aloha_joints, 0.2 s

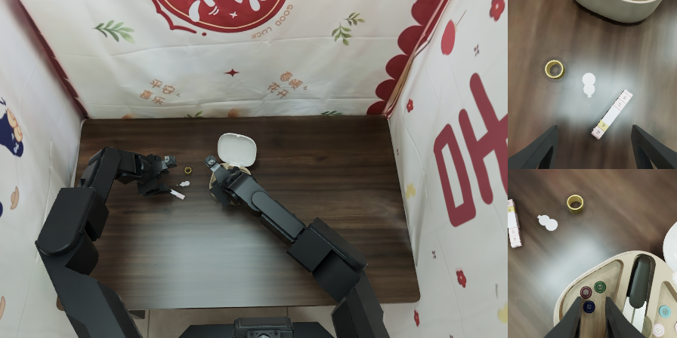R joints -44 0 54 -66 -34 -3 59, 536 105 59, 41 41 -81, 71 -70 0, 19. L joints 69 -34 -84 40 37 -67 -11, 546 260 58, 9 -50 -86, -98 -18 0, 59. Camera 56 24 1254, 40 -2 -91, -2 -100 1
[1.203, -0.594, -1.472, 0.694, 0.654, -1.162, -0.194, 0.59, -0.771, 0.003, 0.948, -1.146, -0.602, -0.047, 1.028, 0.19]

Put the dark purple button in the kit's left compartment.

[1.203, -0.594, -1.472, 0.694, 0.654, -1.162, -0.194, 0.60, -0.778, 0.011, 0.936, -1.170, -0.606, -0.062, 1.062, 0.20]
